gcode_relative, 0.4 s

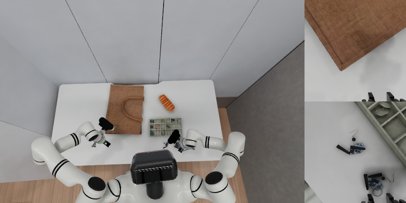R 206 -196 27, 0 1 -100, 81 -59 0, 27. L 244 298 107, 0 0 -100, -63 -78 0, 27. Camera 68 11 1303, 35 -1 -94, -4 -100 0

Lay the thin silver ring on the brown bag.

T1 G91 G1 X1.5 Y1.3 Z-11.2 A0.0 B0.0 C0.0 S27.0
T2 G91 G1 X0.0 Y0.0 Z0.0 A0.0 B0.0 C0.0 S26.4
